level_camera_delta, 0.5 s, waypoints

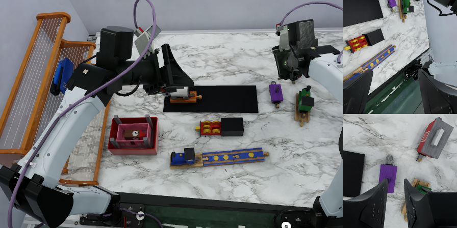R 287 752 567, 0 78 62, 98 -12 14, 27. L -43 573 417, 77 52 38, 63 -72 -29, 70. Camera 865, -10 86 50, 99 12 0

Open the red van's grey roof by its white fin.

R565494569525550510499 L500500500500500500501
